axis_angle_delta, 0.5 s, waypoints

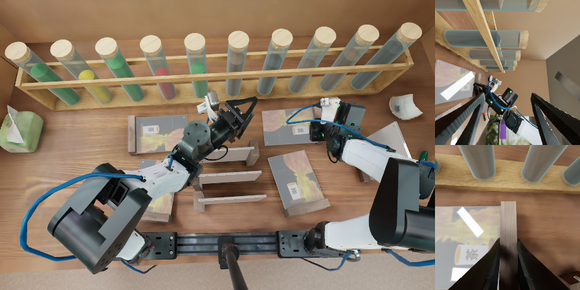R 370 -320 43, 60 -9 -79, 1 -99 12, 23. L 343 -64 217, 62 -78 -2, 2 -1 100, 72. Camera 62 27 786, 31 -1 -95, -2 -100 0

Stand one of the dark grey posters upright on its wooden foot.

right position: 0.3 -0.1 0.1; rotation: 0.86 0.15 0.49 0.5; gripper: 0.0
left position: 0.0 0.1 0.0; rotation: 0.19 0.24 -0.95 0.3; gripper: 7.2
